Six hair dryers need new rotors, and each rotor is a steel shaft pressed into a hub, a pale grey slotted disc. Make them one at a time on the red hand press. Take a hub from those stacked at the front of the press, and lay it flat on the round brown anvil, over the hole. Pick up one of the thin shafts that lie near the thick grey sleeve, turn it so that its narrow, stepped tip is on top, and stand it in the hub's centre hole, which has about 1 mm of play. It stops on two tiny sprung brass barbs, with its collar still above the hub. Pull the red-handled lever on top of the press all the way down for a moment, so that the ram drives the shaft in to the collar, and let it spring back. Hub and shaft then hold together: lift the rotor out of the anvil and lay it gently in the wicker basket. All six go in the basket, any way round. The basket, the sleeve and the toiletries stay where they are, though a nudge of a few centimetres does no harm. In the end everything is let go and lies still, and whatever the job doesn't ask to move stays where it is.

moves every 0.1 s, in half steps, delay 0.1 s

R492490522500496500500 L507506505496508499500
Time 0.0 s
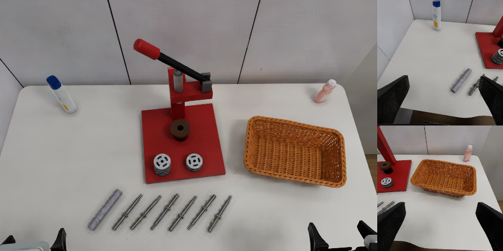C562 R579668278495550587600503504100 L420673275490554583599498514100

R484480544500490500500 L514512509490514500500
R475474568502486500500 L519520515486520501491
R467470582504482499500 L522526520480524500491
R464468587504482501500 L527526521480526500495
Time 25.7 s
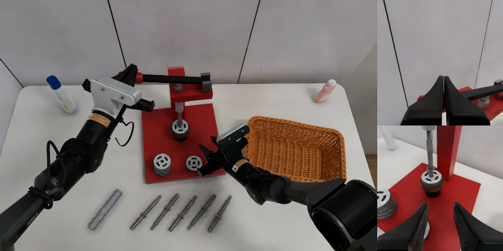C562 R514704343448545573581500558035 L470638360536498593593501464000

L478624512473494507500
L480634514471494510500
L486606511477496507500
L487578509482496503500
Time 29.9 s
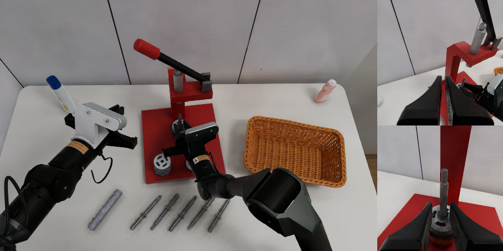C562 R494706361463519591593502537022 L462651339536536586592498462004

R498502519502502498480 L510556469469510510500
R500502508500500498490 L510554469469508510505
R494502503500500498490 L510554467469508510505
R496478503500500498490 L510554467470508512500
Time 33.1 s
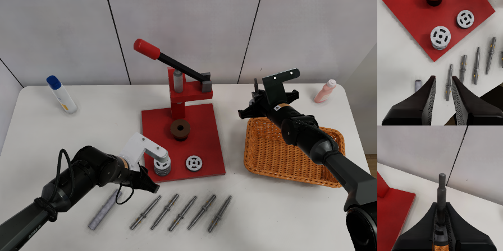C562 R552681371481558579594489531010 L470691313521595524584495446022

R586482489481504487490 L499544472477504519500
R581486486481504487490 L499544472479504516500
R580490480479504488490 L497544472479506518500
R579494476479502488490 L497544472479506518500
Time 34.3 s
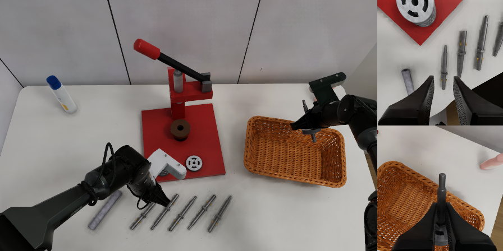C562 R587690354495591541595491532010 L473707304501600501579500439026

R547504460477500496490 L490536480487502515500
R540502466481500498490 L489532484488502513500
R535500473483500497490 L489530484490502510500
R527498480489500498490 L489526486492500510500
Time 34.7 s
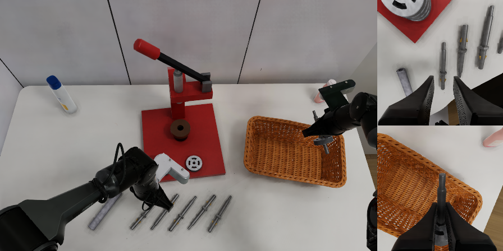C562 R594692346495596528595495531010 L474711303497600497578501437026

R522496486491500498490 L489526488493500507500
R520494488494500499490 L489526486493500507500
R518494488494498499490 L489528486491500508500
R518494488494498499490 L487530486491500508500
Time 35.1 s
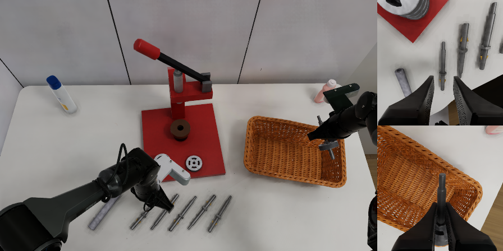C562 R597693343495598522595498531010 L474712302496600496578501437026

R516496489494500499490 L487530486491500508500
R517494491494500499490 L487528486493502507500
R513494493 L487526486493502507500
R512494498 L487522486493502507500
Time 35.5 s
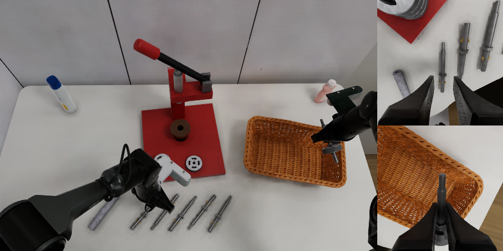C562 R599693340495598517595500531010 L474715302495600495578501437026

R508492500 L485520487493500507500
R507492503 L485518487493500507500
R505492503 L485516487493500507500
R505492503 L485516487493500507500
R505492503 L485516487493500507500
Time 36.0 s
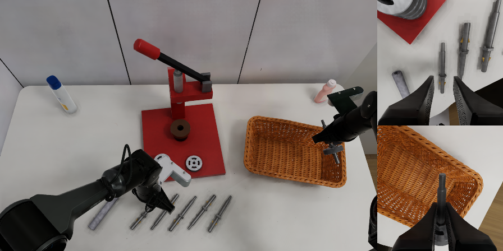C562 R599693340495598517595500531010 L474715302494600495578501437026

R505494503 L487514488493500505500
R504496501 L492508491
R502496502 L495504495
hold
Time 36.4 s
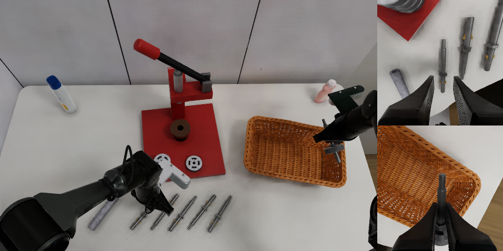C562 R600692340495598517595499531010 L473717301492599493578502437026

hold
hold
hold
R498526500 L497516496
R494550501 L495534495
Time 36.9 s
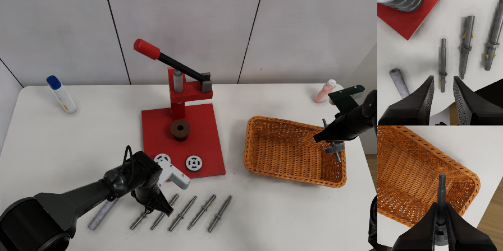C562 R600692341495598517595499531010 L472717301492599493577502437026

R492578502 L495548495500502500500
R490594502 L498552498
R489598504500502500490 L500550500
R489566506 L502532502
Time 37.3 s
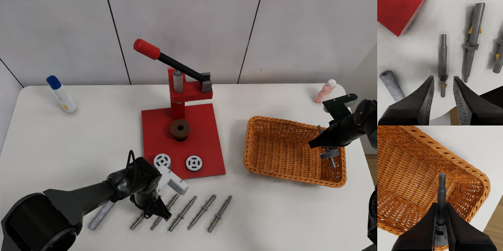C562 R600703340496599516595499531010 L471724298490599491577502436026

R491566506 L503528504
R493572504 L503530504
R492562502 L501526504
R492554500 L503518504
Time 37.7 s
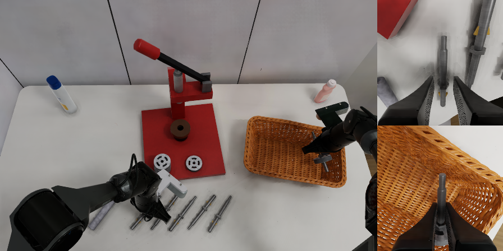C562 R600714341497599516595498531010 L470730298490599491577502436026

R492542502 L503512504
R492530502 L503506504504502499489
R492518500 L503504504502502500489
R491510498 L503502504502500498494
